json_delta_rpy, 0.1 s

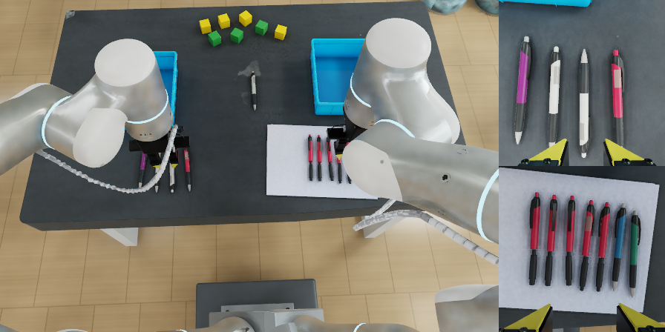R 438 -206 142, 0 0 -100, 1 -100 0, 44. L 446 240 93, 0 0 -100, 6 -100 0, 22. Camera 72 58 967, 38 -3 -92, -3 -100 1

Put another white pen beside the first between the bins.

{"right": {"grip": 0.53}, "left": {"position": {"x": 2.9, "y": 0.6, "z": -3.9}, "grip": 0.27}}
